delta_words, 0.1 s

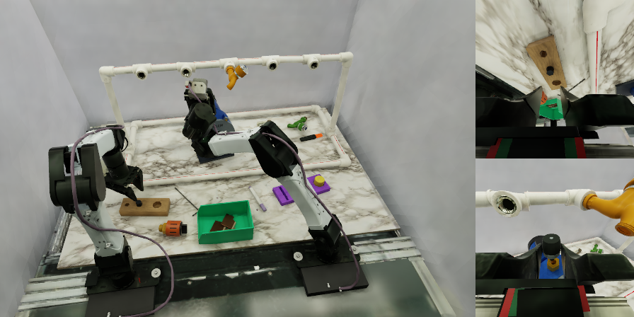R -110 579 909, 16 -25 96, 99 -2 -17, 37. L -347 793 653, -1 100 3, 29 -3 96, 39. Camera 886, 0 70 72, 100 0 0

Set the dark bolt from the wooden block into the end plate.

R right 5 up 7 away 4 tipaway 1 tipleft 1 close 37 L down 7 near 2 tipnear 2 ccw 1 tipright 1 open 1
